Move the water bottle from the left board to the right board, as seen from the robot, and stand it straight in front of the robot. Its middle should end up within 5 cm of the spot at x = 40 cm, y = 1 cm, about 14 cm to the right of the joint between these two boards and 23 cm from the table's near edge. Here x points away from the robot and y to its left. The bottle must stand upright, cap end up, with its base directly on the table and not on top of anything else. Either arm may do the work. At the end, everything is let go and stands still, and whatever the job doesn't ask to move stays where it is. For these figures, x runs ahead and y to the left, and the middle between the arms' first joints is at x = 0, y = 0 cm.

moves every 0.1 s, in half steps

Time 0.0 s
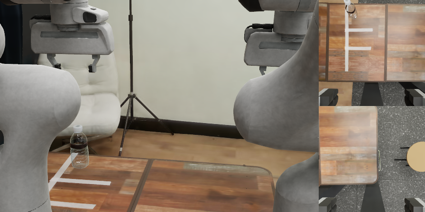C520 R570566466499600496599500483078e553478355 L446564489501600500599499486077e430477375

L495516524
L488532549
L482550571
L475566585
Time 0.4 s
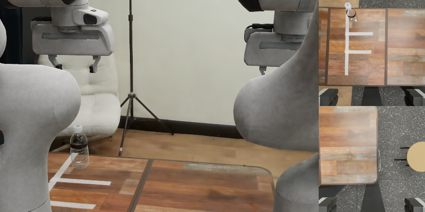C520 R570566466499600496599500483078e553478355 L445566493502600504599499486077e431476379

L470574594492502502500
L475560575492502502500
L475560577493502504500
L475558579495502503500
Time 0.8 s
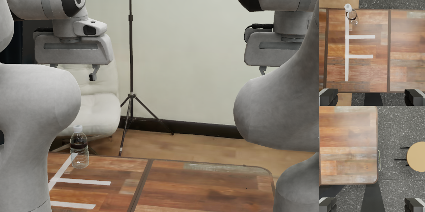C520 R570566466499600496599500483078e553478355 L443574503502600502599498486077e432472394

L473562585
L475550566495502503500
L474556571495502503500
L473560575
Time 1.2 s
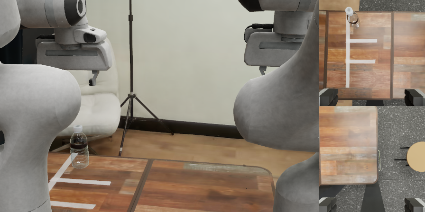C520 R570566466499600496599500483078e553478355 L441580512502600502599499486077e434471408

L470566584
L475554566
L476560570
L477562574
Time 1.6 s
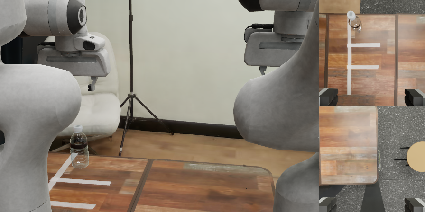C520 R570566466499600496599500483078e553478355 L438586521501600502599500486077e435473420

L476568583
L479556568
L480562570
L480566573
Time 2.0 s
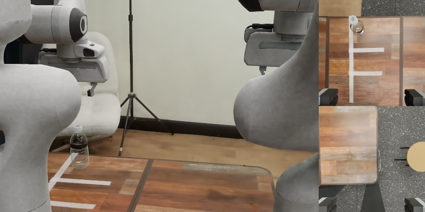C520 R570566466499600496599500483078e553478355 L435593530499600501599501485077e435476432

L478570582
L481558565
L482564569
L480568573
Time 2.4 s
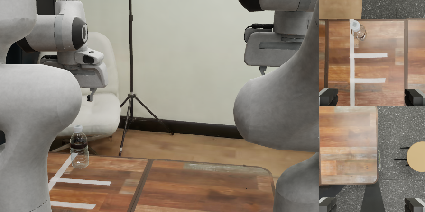C520 R570566466499600496599500483078e553478355 L433599538499600501599501485077e436480441

L478572582
L483560565
L482566569
L482570571
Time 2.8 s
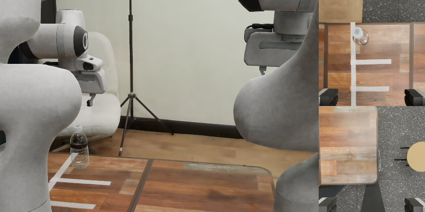C520 R570566466499600496599500483078e553478355 L431606546499600500599501485077e436485451

L482576579
L485562564
L486568568
L484572571
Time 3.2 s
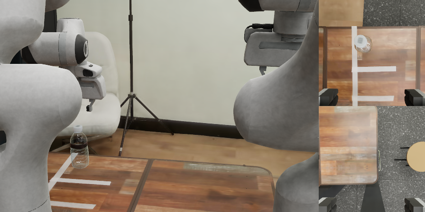C520 R570566466499600496599500483078e553478355 L428614556499600500599501485077e436493461

L485574575
L487564564
L489562557
L492556551
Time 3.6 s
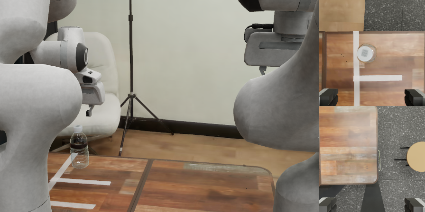C520 R570566466499600496599500483078e553478355 L426621564498600501599502485077e435501468

L495550544
L496544540
L497540533
L498534529
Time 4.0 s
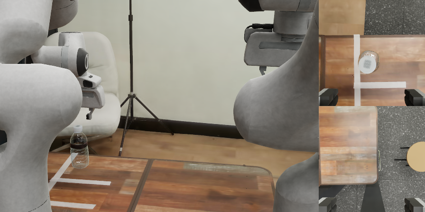C520 R570566466499600496599500483078e553478355 L425626568498600502599502485077e435506472

L497532525
L499530523495502497500
L498530521495502495500
L498530521
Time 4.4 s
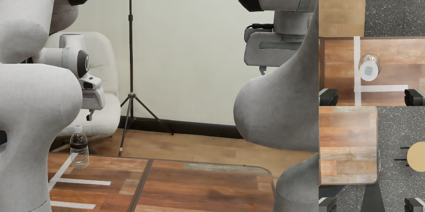C520 R570566466499600496599500483078e553478355 L425628571498600501599502485077e435509474

L497526517
L499524513
L500520508
L501518506
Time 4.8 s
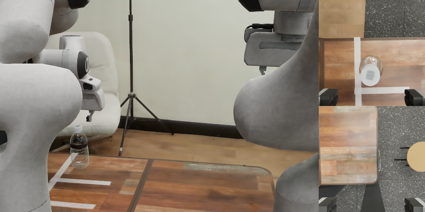C520 R570566466499600496599500483078e553478355 L424629572498600501599502484077e434511475

L501516504
L501516504
L501514504
L501512504
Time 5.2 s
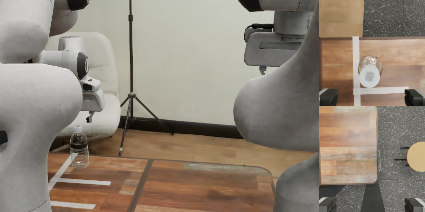C520 R570566466499600496599500483078e553478355 L424630572500600500599500484077e434512476

L501506504
hold
hold
L502496498
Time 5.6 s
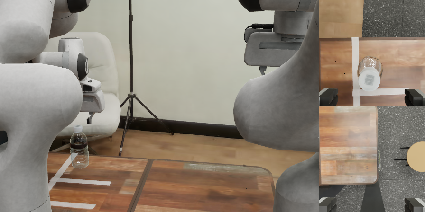C520 R570566466499600496599500483078e553478355 L425631573501600499599499484077e434513477

L500496498
L499498496
L499498496
L499498496
L499498496
L499498496
L499498496
L500520508
L498542519
L498558521
L496568521
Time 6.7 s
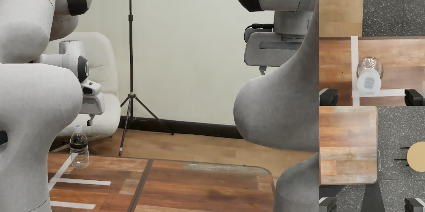C520 R570566466499600496599500483078e553478355 L425635573500600498599499484077e434515478

L498556521
L498540521
L498522521506500501493
L500510518506500501493
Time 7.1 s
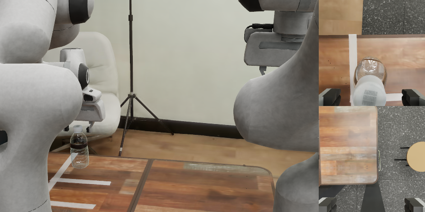C520 R570566466499600496599500483078e553478355 L424640573500600497599499484071e433519480

L499506516506500501491
L499506515
L499508515504500501488
L500508510
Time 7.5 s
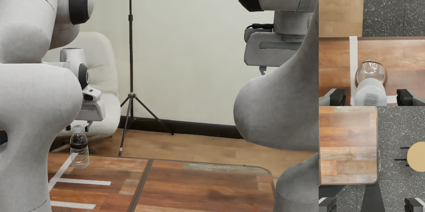C520 R570566466499600496599500483078e553478355 L424640575500600499599500484054e433520480

L500510508502500500488
L501508506
L500504502500498500460
L500500502500498500460
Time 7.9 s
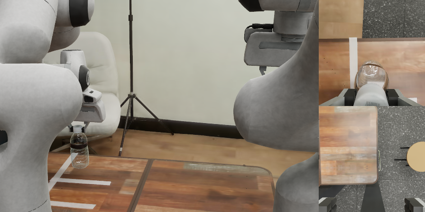C520 R570566466499600496599500483078e553478355 L424641575500600500599500484032e433521481

L500498500500498500468
L500498500500498500468
L500498498500498500468
L500484498
L500470498
L504452497
L505434493
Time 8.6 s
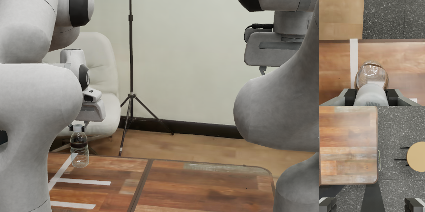C520 R570566466499600496599500483078e553478355 L424641576500600500599500484032e433521481

L508428488
L510428481
L511444475
L510460471
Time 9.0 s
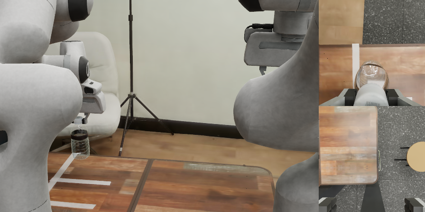C520 R570566466499600496599500483078e553478355 L425634578501600502599500484032e433518479

L508472468
L506478468
L506478470
L505478473
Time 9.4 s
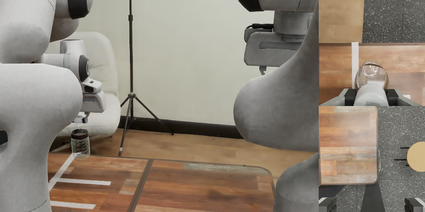C520 R570566466499600496599500483078e553478355 L425633577501600501599499485032e433516478

L503482477
L501490484
L496498493
L494506499
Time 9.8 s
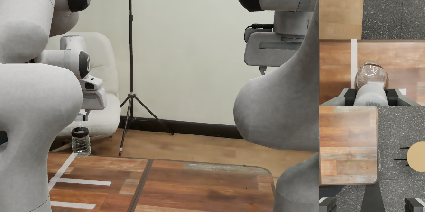C520 R570566466499600496599500483078e553478355 L426630574501600500599499485032e434512476

L495508503
L495508505
L497506507
L498506509
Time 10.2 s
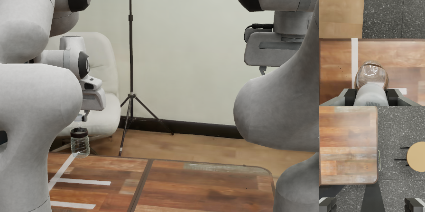C520 R570566466499600496599500483078e553478355 L426630573501600499599499485032e434512476

L500506508
L500506508
L498506509
L498506509
L498504509
L498504509
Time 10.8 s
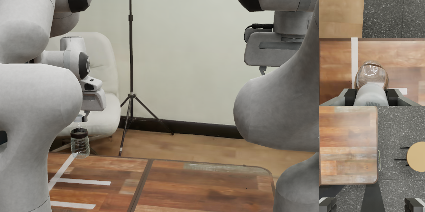C520 R570566466499600496599500483078e553478355 L426630573500600499599500485032e434513476

L498502509
L499502506
hold
hold
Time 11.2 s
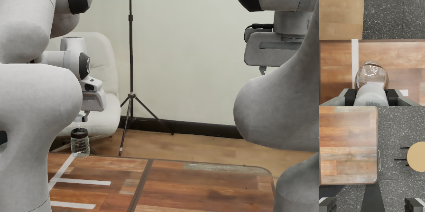C520 R570566466499600496599500483078e553478355 L426631574500600500599500485032e434513477

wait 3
L520494479
L541488461
L561486440
L576482421
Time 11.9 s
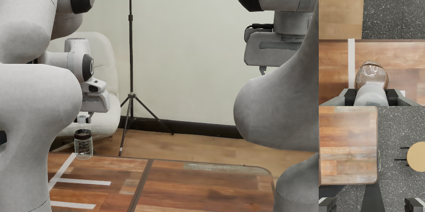C520 R570566466499600496599500483078e553478355 L430632573500600500599500485032e436513476

L579476406
L556472417
L554470413
L553470411
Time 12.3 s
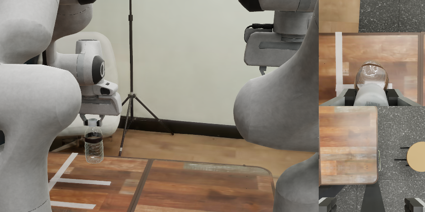C520 R570566466499600496599500483078e553478355 L441631565499600500599501485032e441507473

L560472406
L550476418
L554476415
L557476413
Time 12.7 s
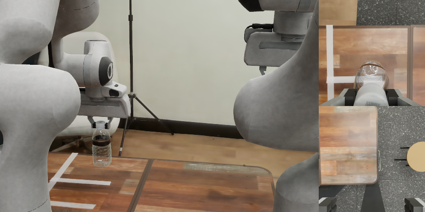C520 R570566466499600496599500483078e553478355 L449630557499600500599501485032e444503469

L565476407
L551478420
L554476415
L554476413
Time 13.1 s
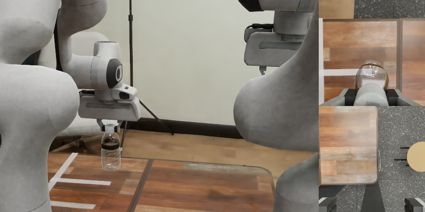C520 R570566466499600496599500483078e553478355 L458630549499600500599501485032e448499465

L561478408
L549478418
L550478416
L552478414
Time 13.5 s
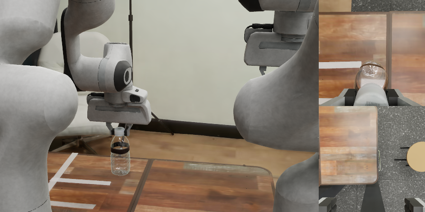C520 R570566466499600496599500483078e553478355 L466629541499600500599501485032e451496462

L559480408
L547480419
L548480417
L550480414
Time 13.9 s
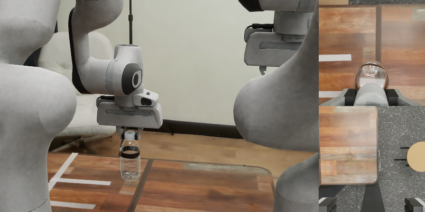C520 R570566466499600496599500483078e553478355 L474629534499600500599501485032e454494458

L557482409
L543482422
L545482419
L546484417
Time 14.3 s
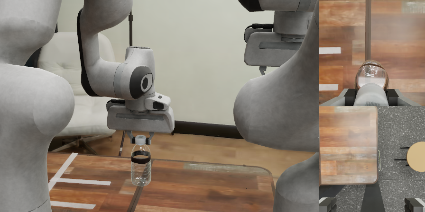C520 R570566466499600496599500483078e553478355 L484630525499600500599501485032e458492455

L553484411
L541484422
L543486420
L544488417
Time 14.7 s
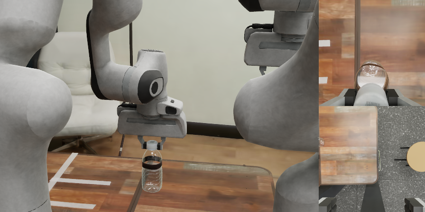C520 R570566466499600496599500483078e553478355 L493630517499600500599501485032e461491452

L549490412
L538488425
L539494422
L539500422
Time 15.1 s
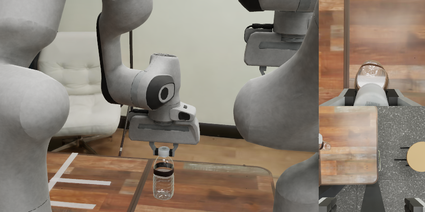C520 R570566466499600496599500483078e553478355 L501631509499600500599501485032e464491449

L546506417
L533504430
L528524437
L521544445
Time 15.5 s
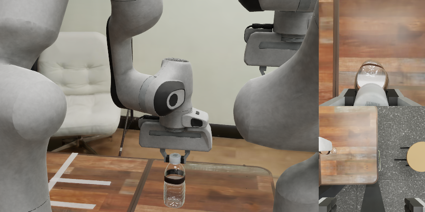C520 R570566466499600496599500483078e553478355 L509633501500600500599500485032e468491447

L510556457
L501562467
L495546476
L493526487
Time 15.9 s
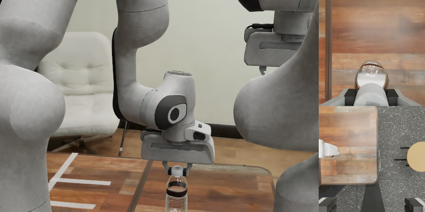C520 R570566466499600496599500483078e553478355 L510641497499600500599501485032e473495449

L496510493
L499500494
L499498494
L498498492
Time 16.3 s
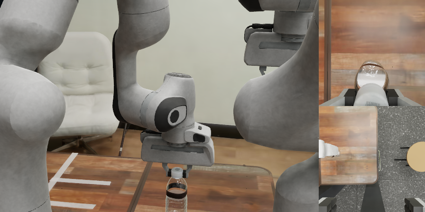C520 R570566466499600496599500483078e553478355 L510642497499600500599501485032e473496450

L498498492498500498520
L498498492498500498520
L496498493500500498520
L495498495
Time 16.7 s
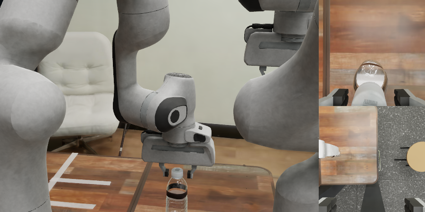C520 R570566466499600496599500483078e553478355 L511642496500600500599500485053e473496450

L493500495
L493500493
L494500493
L495498495
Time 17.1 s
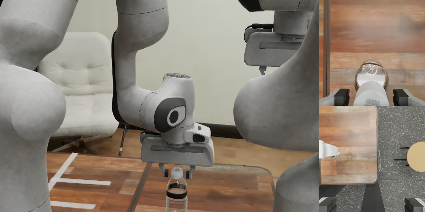C520 R570566466499600496599500483078e553478355 L510642496500600500599500485051e472496450

L497478496500502500527
L498456498500502500527
L499422496500502500514
L496396491
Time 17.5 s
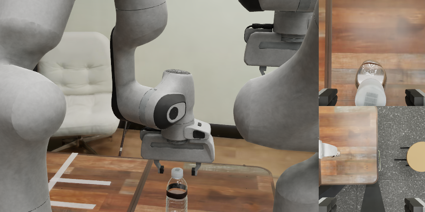C520 R570566466499600496599500483078e553478355 L510638496501600501599499485078e470493448

L494388481
L491392475
L491424475
L492456479
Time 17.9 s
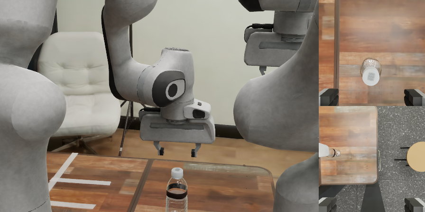C520 R570566466499600496599500483078e553478355 L510625495502600501599498485077e464485440

L495482485
L498498488
L501502494
hold
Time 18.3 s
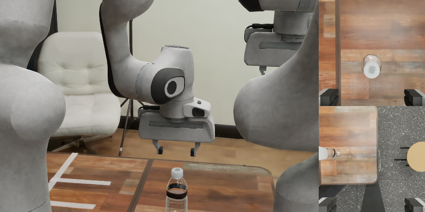C520 R570566466499600496599500483078e553478355 L509623493501600500599499484077e462483438

L501498504
L499498506
L499498506
L501498506
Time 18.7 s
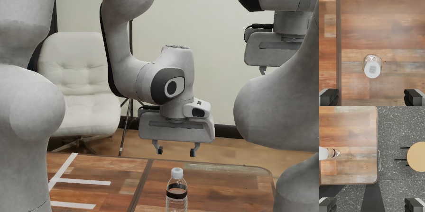C520 R570566466499600496599500483078e553478355 L509623493500600500599500484077e463483437

L503498504
L503498504
L503498504
L503498504
L503498504
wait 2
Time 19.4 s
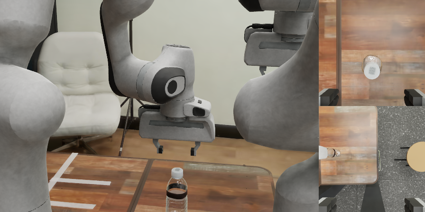C520 R570566466499600496599500483078e553478355 L509622493500600500599500484077e463483437

hold
hold
hold
hold
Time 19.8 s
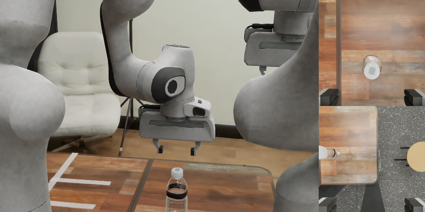C520 R570566466499600496599500483078e553478355 L509622493500600500599500484077e463483437

hold
hold
hold
hold
